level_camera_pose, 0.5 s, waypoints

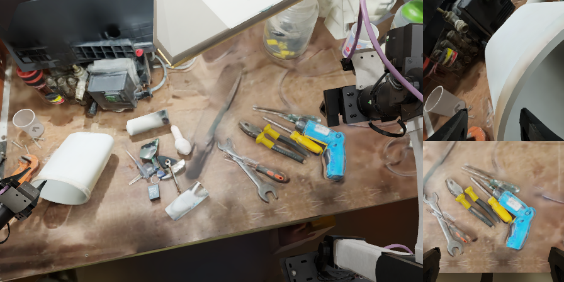R 273 551 354, -10 88 47, 98 1 18, 90. L -436 745 268, 37 30 88, 66 58 -48, 42. Camera 857, 0 90 45, 100 0 0
R568638338490588547598501518090 L391686317537530588566558452042

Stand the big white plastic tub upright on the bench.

L391690317534535587569554452042
